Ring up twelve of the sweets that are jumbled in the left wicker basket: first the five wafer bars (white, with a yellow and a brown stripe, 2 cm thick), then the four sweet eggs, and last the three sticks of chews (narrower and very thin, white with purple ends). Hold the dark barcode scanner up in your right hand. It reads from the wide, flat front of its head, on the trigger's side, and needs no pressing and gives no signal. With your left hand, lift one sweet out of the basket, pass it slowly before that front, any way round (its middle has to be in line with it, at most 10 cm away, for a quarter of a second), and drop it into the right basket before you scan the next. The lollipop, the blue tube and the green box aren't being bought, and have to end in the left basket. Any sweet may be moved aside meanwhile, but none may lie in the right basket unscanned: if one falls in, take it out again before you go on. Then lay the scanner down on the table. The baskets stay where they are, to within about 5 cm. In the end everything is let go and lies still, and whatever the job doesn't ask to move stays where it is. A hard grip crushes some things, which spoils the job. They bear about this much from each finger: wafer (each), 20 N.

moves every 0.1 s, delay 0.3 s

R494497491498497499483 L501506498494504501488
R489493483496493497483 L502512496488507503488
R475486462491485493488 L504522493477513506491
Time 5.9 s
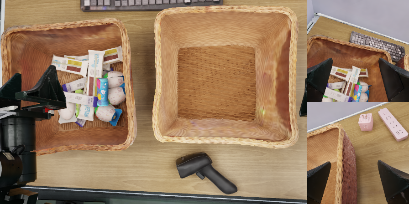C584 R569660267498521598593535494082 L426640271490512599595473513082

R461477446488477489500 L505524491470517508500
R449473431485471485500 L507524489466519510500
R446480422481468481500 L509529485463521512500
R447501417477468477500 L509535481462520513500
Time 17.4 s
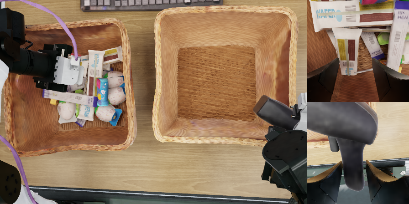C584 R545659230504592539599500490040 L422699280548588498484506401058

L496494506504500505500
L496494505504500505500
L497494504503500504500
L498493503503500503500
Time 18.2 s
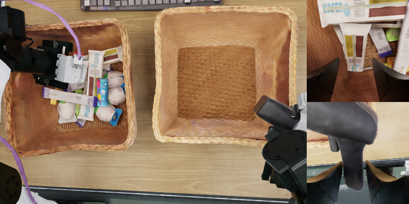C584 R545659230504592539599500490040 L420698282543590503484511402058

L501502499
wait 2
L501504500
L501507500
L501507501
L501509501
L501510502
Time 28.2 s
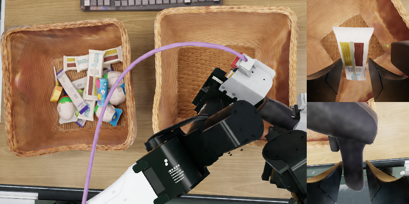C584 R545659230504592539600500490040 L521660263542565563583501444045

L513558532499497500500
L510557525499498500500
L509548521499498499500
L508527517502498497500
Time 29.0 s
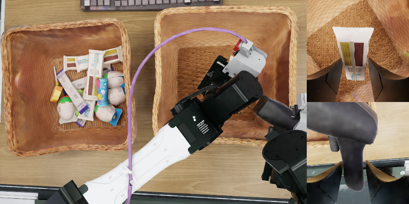C584 R545659230504592539600500490040 L524693271535575556584501446046

L504490512506498496500
L503491511505497497500
L502491512506497497500
L502492511505497498500
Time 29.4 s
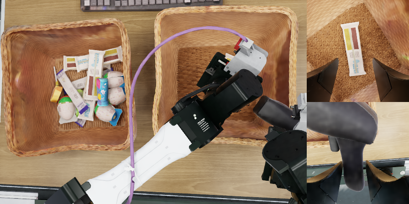C584 R545659230504592539600500490040 L525693272537574556584500445060

L500493509504498498500
L499496506503498499500
L499497503
hold
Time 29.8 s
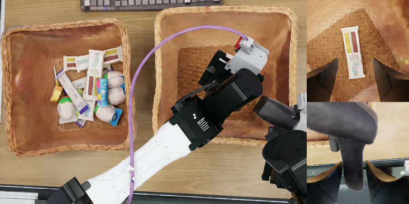C584 R545659230504592539600500490040 L526692274538571559584499446060

hold
L499500498
L500499498
L500499498
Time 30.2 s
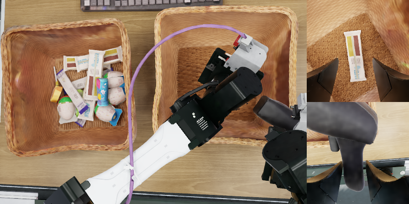C584 R545659230504592539600500490040 L526691275537570561585500448060

L501497499
L501497499
L501498499
L501498499
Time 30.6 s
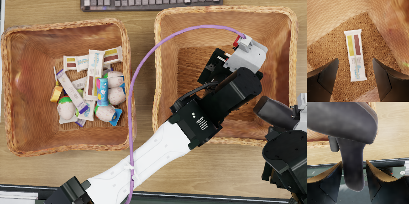C584 R545659230504592539600500490040 L525692275537570561585500448060

L501498499
L501498499
L501498499
L501498499
L501498499
L501498499
L500498499
L500498499
L500498499
L500498499
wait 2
L493490500500499501500
L485483500500498502500
L468464500500495503500
L452446502500492504500
L434434504501489506500
L423432506501487507500
L415442506500486508500
L412452504498486509500
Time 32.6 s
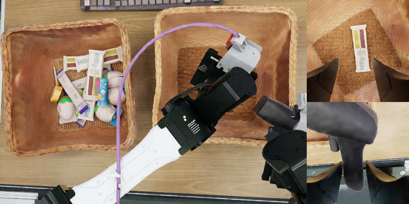C584 R545659230504592539600500490040 L513677274532572562588502452060

L406469502497486509500
L403480501496487509500
L401496500495487508500
L401509498494487508500
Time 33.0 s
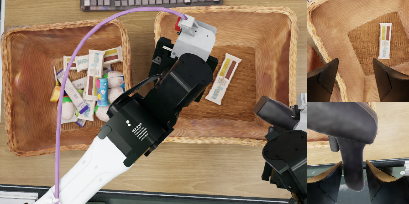C584 R545659230504592539600500490040 L488660278520572567594505466060

L413531499493487508500
L425547501493488507500
L449556505495490506500
L466557510498491504500
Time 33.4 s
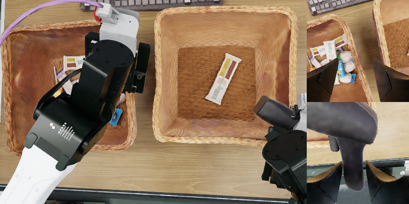C584 R545659230504592539600500490040 L457660278504575566598510484060

L483541514501494503500
L491529516503495502500
L494516516504496502500
L495514513503496502500
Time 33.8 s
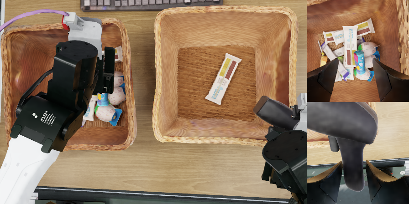C584 R545659230504592539600500490040 L445676277495579561599513490060

L494514509500497502500
L494513507499497502500
L494513506499497502500
L494514506498498502500
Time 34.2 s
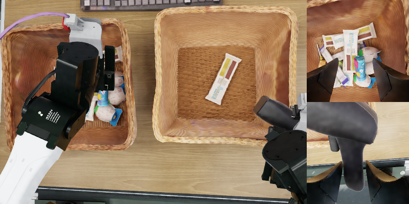C584 R545659230504592539600500490040 L445676279495576565599513492060

L495513505498498502500
L496509502
L498503500
hold
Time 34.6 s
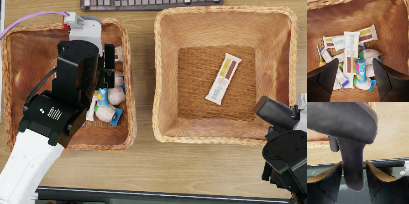C584 R545659230504592539600500490040 L444680281493577563599514494060

L500498500
L501498500
L501498500
hold
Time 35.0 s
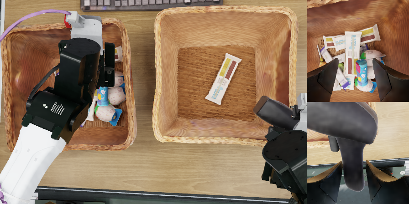C584 R545659230504592539600500490040 L444681281491577563599515495060

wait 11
L498508500501499501500
L495518500501499503500
L492534501501498505500
L489546502501497506500
L491543505502498506500
L493536508502498505500
L495522508503499503500
L497510508503500502500
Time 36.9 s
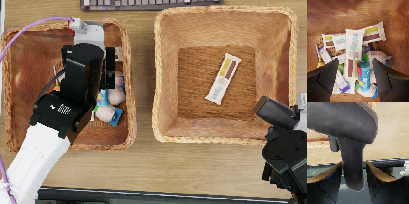C584 R545659230504592539600500490040 L441690280487577563598519497060

L497506505
L497506503
L497507501
L496508500
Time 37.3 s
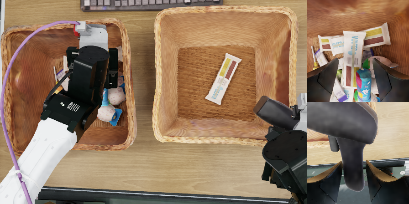C584 R545659230504592539600500490040 L441694281486575564598520498060

L497508499
L497508498
L497505499
L498501500
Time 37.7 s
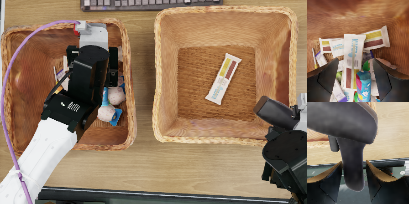C584 R545659230504592539600500490040 L441695282485575565598521498060

hold
hold
hold
hold
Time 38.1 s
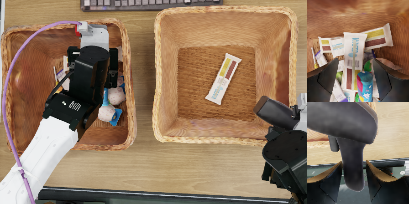C584 R545659230504592539600500490040 L440696282484575564597522498060

L500502500
L499505501
L499506501
L499508500
L499510500
L499508500
L499508501
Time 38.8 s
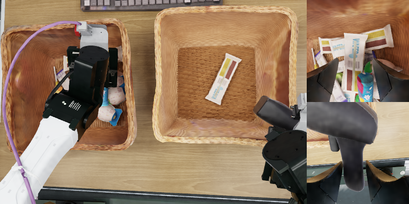C584 R545659230504592539600500490040 L440697282484575564597522498060

L499508501
L500507501
L500509501
L500509501500500499500
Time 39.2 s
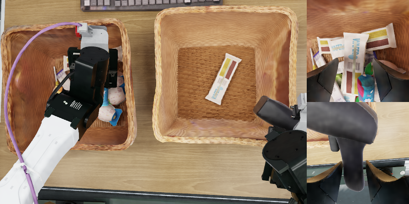C584 R545659230504592539600500490040 L439699282484575564597523498060

L500508501
L499509501
L500509501
L500508500
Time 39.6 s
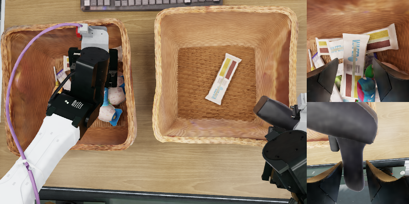C584 R545659230504592539600500490040 L439701282484575564597523498060

L501506499
L502505498
L502505498499501499495
L502504498499501499495
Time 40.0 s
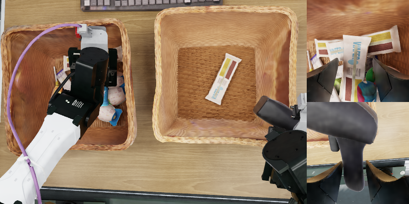C584 R545659230504592539600500490040 L438703283483574565598522499060

L502504498498501499495
L502504498498501499491
L501503498498501499495
L501502498499500499491
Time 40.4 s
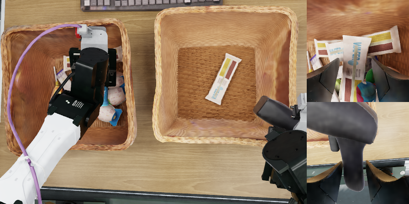C584 R545659230504592539600500490040 L438703283484574565598522500056

L501501498499500499491
L501501498499500500495
L501501498499500500491
L501501498499500500495
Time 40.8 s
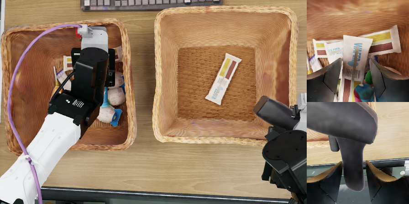C584 R545659230504592539600500490040 L438703283484574565598522499048

L501501498499500500495
L501501498499500500495
L501501498499500500506
hold
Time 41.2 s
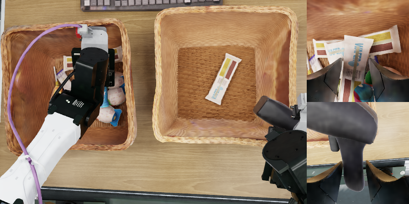C584 R545659230504592539600500490040 L438703283484574565598522499048

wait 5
L501494498
L503488498
L504479498500501500500
L505469499503501500500
L503452503515505497500
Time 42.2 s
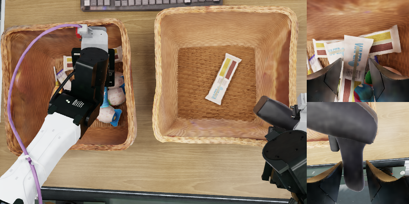C584 R545659230504592539600500490040 L438704282484576563598522499047

L502435508527509494500
L499430513536511491500
L499432519540512491500
L498444525536509493500
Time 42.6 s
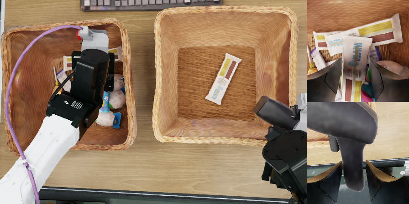C584 R545659230504592539600500490040 L438699278486576564598521496047

L499453526530507494500
L501461524524505496500
L502464521520504497500
L501466518517502498500
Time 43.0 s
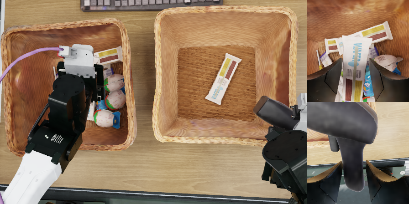C584 R545659230504592539600500490040 L437690278499559581599514491046

L499467516515501499500
L498469515514500499500
L498469514514500499500
L498472514513500499500
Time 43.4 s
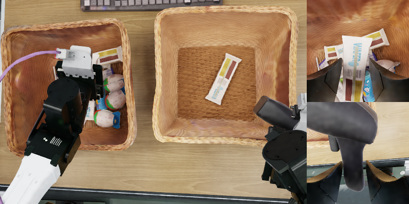C584 R545659230504592539600500490040 L438688280502555583598513489046

L499478511510500499500
L500487508507500499500
L501494505503500499500
L501498503
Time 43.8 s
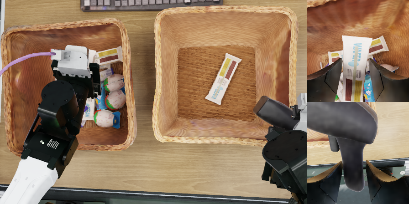C584 R545659230504592539600500490040 L438682283502547588599514490046

hold
hold
hold
hold
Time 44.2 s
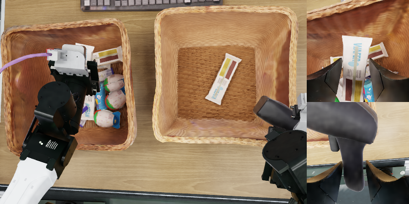C584 R545659230504592539600500490040 L438680283503545589599513490046

L506493499499501499500
L511484498498503499500
L527463495497506498500
L542442492496510497500
L560429488496513496500
L568431482494514495500
L573452475490514497500
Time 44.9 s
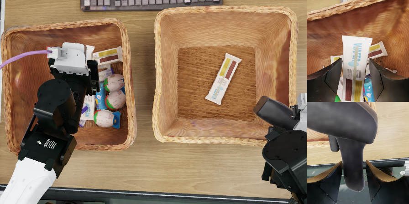C584 R545659230504592539600500490040 L444671284508546588598513485046

L576471471486513499500
L578489471484511501500
L579499472484509503500
L578501472486507503500
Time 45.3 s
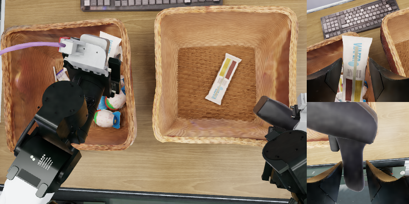C584 R545659230504592539600500490040 L466649280525543587595506469046

L578498473489506503500
L576496475491505502500
L574497476492505502500
L561502481492504502500
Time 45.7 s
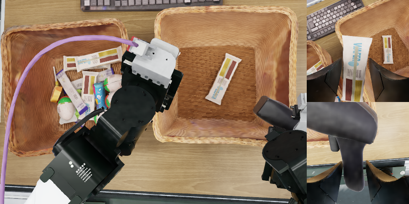C584 R545659230504592539600500490040 L495646272537552577589503455046

L550508485493503503500
L527515494494500504500
L512519500496498504500
L502520504497497504500
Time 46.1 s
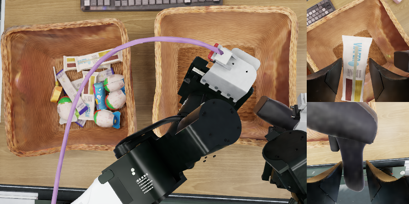C584 R545659230504592539600500490040 L519644266545555570584499446046

L500517505498497503500
L501518507498497502500
L502520510499497502500
L503522511499498502500
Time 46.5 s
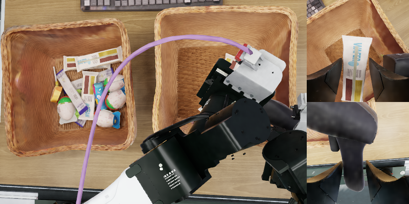C584 R545659230504592539600500490040 L523648266544558568584500446046

L504523511499498502500
L505525511
L506526511
L507541517497499503500
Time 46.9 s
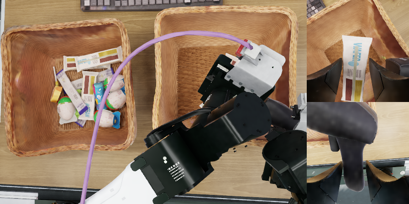C584 R545659230504592539600500490040 L524651269543558569585500447046

L507554524496500503500
L499573529493500505500
L490585530491501507500
L484579524491501506500
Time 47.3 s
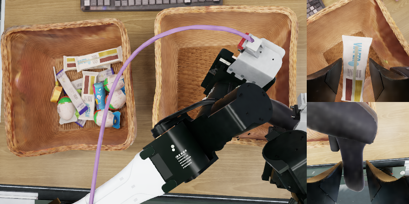C584 R545659230504592539600500490040 L526658274543558569586499448046

L485566519492502505500
L491545511495503502500
L497530507497503501500
L501519502498503501517
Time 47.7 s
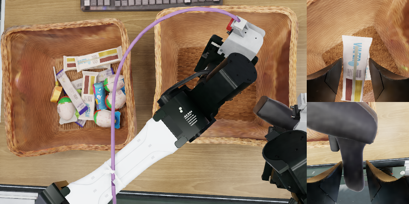C584 R545659230504592539600500490040 L519684283536569563587501450046

L502513499499502501517
L501512498498502502514
L500512497498501502500
L499513496497501503500
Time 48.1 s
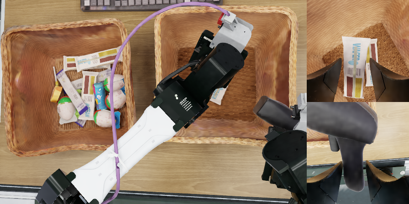C584 R545659230504592539600500490040 L519687285538568563586499449062

L498513496497501503500
L498513496498501503500
L498510496498501503500
L498507497
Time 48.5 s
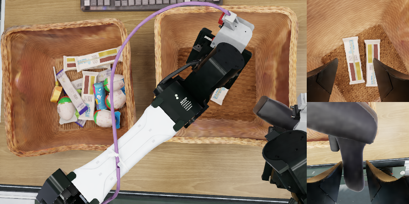C584 R545659230504592539600500490040 L519687285538568562586499449062

L499503498
L500501498
L499500498
L499500498
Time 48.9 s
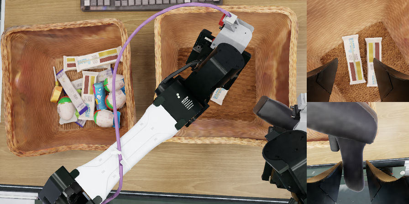C584 R545659230504592539600500490040 L519690285537570561585500448062

hold
hold
hold
hold
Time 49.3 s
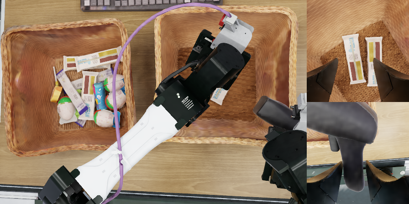C584 R545659230504592539600500490040 L519690285537570561585500448062

hold
L495490499500502500495
L489481499499505501495
L474460498498511503495
L459437499498516504500
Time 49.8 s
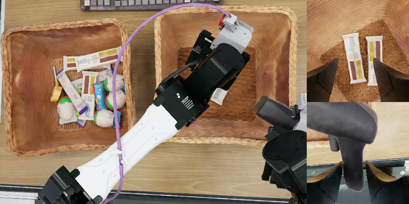C584 R545659230504592539600500490040 L518691284537571561585501448062

L443415500499520503500
L436399501501523501500
L427410496500526501500
L420432489498529503500
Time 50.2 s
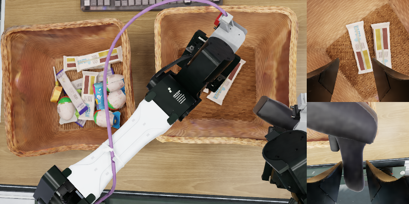C584 R545659230504592539600500490040 L506683285538578550578503437058

L414465482494530506500
L412486479492531507500
L416503479494531506500
L421511480496532504500
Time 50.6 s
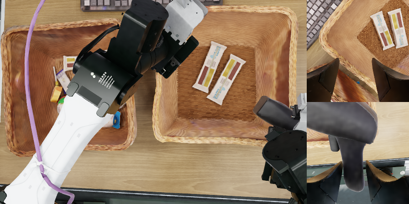C584 R545659230504592539600500490040 L479664288544580541563504423058

L431524482500531502500
L438536482501530501500
L453539484502526500500
L464534489504523500500
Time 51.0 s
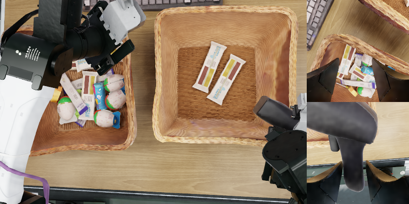C584 R545659230504592539600500490040 L454670288545585527547503412058

L478521495506518498500
L488514500506515497500
L496505502505510496500
L501500502504506496500
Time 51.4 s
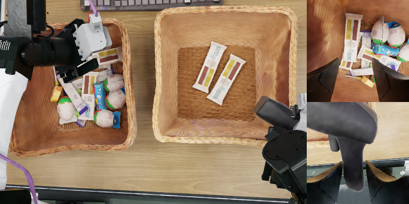C584 R545659230504592539600500490040 L438684283546588515529501404058

L504500500502504496500
L505500498500502496500
L505499498500501496500
L505499497499501495500
